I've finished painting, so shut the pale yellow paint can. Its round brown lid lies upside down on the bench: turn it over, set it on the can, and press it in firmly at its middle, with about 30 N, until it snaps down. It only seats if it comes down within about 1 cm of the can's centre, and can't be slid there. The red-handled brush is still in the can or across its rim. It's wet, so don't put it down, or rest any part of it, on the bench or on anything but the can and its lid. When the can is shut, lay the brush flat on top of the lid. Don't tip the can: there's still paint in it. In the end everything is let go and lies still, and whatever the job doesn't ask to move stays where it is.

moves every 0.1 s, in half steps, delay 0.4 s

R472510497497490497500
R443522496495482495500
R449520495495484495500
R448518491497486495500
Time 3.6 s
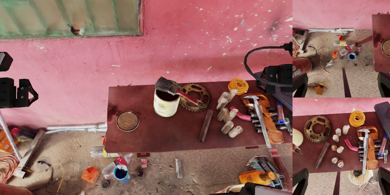C557 R591596325500588548600499501098 L411599316496588547600501508098

R442516490498484492500
R427522490498478492500
R453512494500488494500
R455512493500488494500
R445516494500486492500
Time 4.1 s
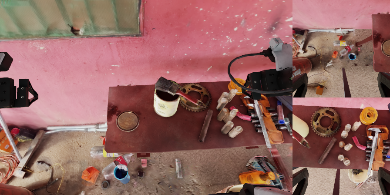C557 R580601324496590543599498514098 L411599316496588547600501508098

R428522492498480492500
R453516496498488494500
R452520500498488492500
R442526499496486491500
R425532497494480491500
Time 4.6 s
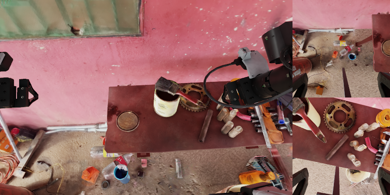C557 R566606322493592538595495531098 L411599316496588547600501508098

R451524501496488493500
R451524501498488494500
R442524499498484492500
R426532494496478491500
R448524499496486493500
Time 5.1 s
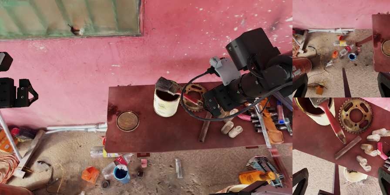C557 R553611320492594533589492545098 L411599316496588547600501508098

R447520502498486494500
R438518502498482494500
R419522500498478494500
R439508505501484498500
R437500506504484499500
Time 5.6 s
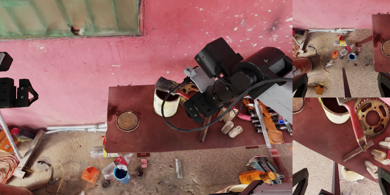C557 R542617319492596527582491557098 L411599316496588547600501508098

R429500506504480499500
R414510502499474498500
R437508504502482499500
R435506505500480500500
R424504503500476500500
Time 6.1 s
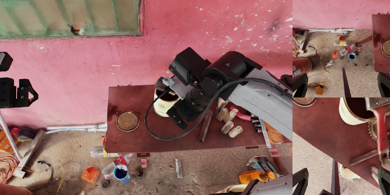C557 R530623317494598520573490568098 L411599316496588547600501508098

R409514499498470499500
R437512496498478499500
R443520503496476499500
R438526510496472499500
R431536512496468499500
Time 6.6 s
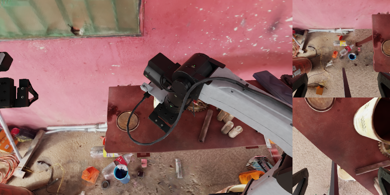C557 R516627317495598517563490577098 L411599316496588547600501508098

R438552516493466498500
R443554525494466500500
R446556533494466500500
R450560538492466500500
R452562539492464500500
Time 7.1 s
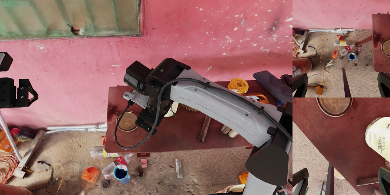C557 R506636318499599511550491586098 L411599316496588547600501508098

R457558540494466502500
R468540535497474503500
R471530532497478505500
R471524532497480505500
R475526529497482505500
